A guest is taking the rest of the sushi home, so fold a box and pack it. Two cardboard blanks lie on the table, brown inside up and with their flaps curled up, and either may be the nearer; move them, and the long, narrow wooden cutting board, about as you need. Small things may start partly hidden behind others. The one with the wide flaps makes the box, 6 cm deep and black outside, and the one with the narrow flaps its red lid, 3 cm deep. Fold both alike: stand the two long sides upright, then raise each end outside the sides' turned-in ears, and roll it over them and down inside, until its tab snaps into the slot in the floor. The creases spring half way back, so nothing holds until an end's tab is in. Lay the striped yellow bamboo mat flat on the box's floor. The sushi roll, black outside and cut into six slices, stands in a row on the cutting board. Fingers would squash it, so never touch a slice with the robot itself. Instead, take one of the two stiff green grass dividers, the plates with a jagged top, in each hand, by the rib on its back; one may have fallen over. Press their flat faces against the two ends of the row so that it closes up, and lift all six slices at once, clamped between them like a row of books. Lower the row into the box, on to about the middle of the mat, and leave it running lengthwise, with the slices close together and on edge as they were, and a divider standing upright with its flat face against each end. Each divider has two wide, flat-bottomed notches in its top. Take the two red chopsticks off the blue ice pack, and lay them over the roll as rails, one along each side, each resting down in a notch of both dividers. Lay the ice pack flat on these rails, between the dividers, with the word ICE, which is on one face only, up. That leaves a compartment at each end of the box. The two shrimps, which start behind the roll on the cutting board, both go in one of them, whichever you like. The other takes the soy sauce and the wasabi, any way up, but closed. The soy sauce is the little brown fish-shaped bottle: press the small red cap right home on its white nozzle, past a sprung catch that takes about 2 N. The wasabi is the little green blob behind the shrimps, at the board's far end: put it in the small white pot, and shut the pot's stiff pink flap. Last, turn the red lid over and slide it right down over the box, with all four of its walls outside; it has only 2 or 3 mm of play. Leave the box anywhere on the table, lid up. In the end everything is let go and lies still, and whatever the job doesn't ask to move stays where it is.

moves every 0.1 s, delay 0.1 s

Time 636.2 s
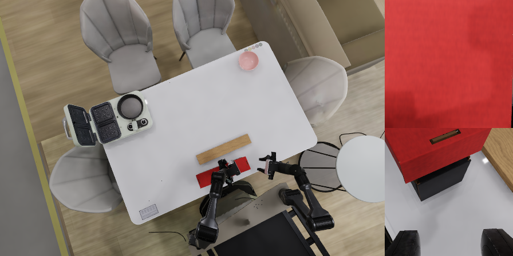C581 R592845252435575516512489599041 L549845243538591514536499407079

R503510503495503498500
R502510502495503498500
R502510502495503498500
R502510502495503498500
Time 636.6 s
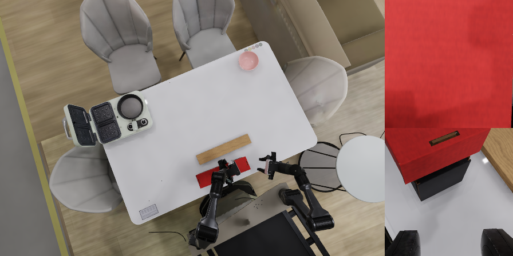C581 R592845252435575516512489599041 L549846243538592513536499407079

R503510503496503498500
R503510503496503498500
R503510503496502498500
R502510502495503498500
R502510502495503498500
R502510502495503498500
R503510503496503498500
R503510503496503498500
R503511502496502498500
R502511502495503498500
R502510502495503498500
R503510502495503498500
R503510503496503498500
R503510503496503498500
R502510502496502498500
R503510502495503498500
R503510503495503498500
R503510503495503498500
R502510502496502498500
R502510502496502498500
R502510502495503498500
R503510503495503498500
R503510503495503498500
R503510503496503498500
R502510502496502498500
R502510502496502498500
R503510502495503498500
R503510503495503498500
R503510502495503498500
R502510502496503498500
R502510502496502498500
R503511503496503498500
R503510503496503498500
R503510502495503498500
R503510502495503498500
R502510502495503498500
R502510502496502498500
R503510502496502498500
R503510503496503498500
R503511503495503498500
R503512502495503498500
R503512503495503498500
R503513503495502498500
R503513503495502498500
R503513503496502498500
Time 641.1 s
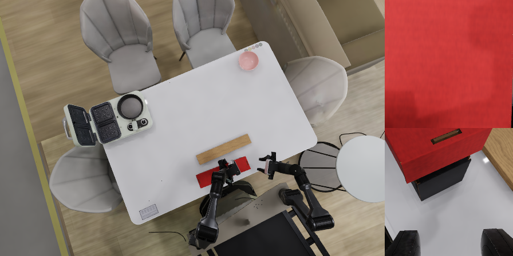C581 R592846252435575516512490599041 L549845243538592514537499407079

R502511502496503499500
R502510502496503499500
R502509502495503499500
R502508502496503498500
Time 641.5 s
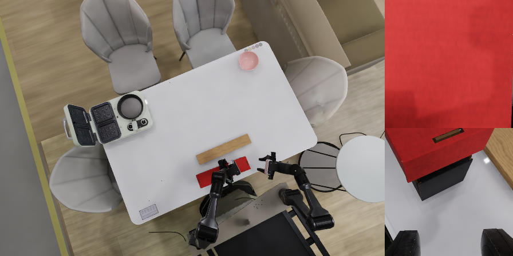C581 R592846252435575515511490599041 L549845243538592514537499407079

R502508502496503498500
R502508503496503498500
R503508503496503498500
R503508503496503498500
R503508503496503498500
R503508503496503498500
R503508503496503498500
R503508503496503498500
